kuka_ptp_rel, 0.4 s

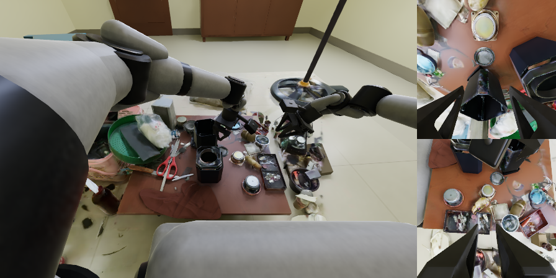R joints -42 72 -43 -106 20 3 -64, 492 -206 178, 5 58 -81, 99 5 9, 29. L joints -81 9 -89 -74 2 29 -65, 536 -4 136, 8 13 -99, -88 47 -1, 75. Torso joints 21. Base. Camera 66 62 578, 70 0 -72, 0 -100 1

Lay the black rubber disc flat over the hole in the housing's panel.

R: PTP_REL {A1 0.19, A2 0.00, A3 0.01, A4 0.10, A5 0.17, A6 -0.28, A7 -0.12}
R: GRIP(29.6)
L: PTP_REL {A1 5.61, A2 -6.92, A3 -1.59, A4 7.26, A5 -4.81, A6 1.42, A7 0.38}
L: GRIP(76.1)
SET_base({forward 0.0, left 0.0, turn_left -0.13})
